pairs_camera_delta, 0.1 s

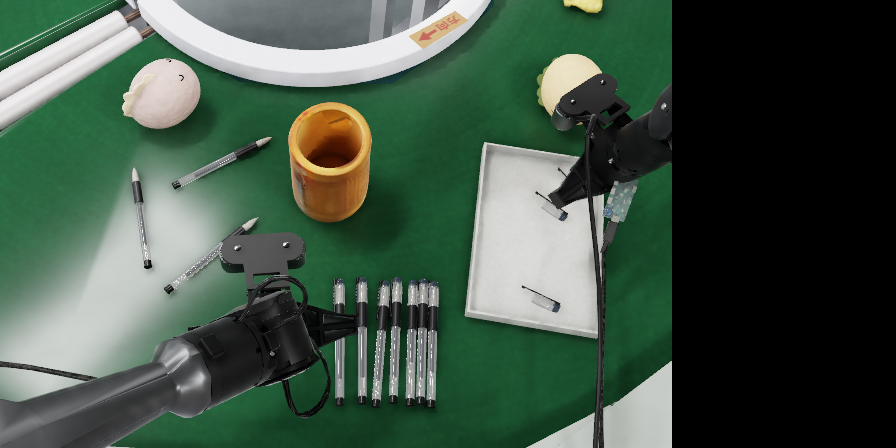R 299 -54 943, -20 21 96, -81 51 -28, 25. L -67 112 824, -7 10 99, -100 6 -7, 20. Camera 850, 2 -45 -89

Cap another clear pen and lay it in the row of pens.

R: position x=+0 y=+0 z=+0 grip=+1 | L: position x=-32 y=-24 z=+7 rotation rx=-0.1 ry=+0.7 rz=-1.4 grip=+1
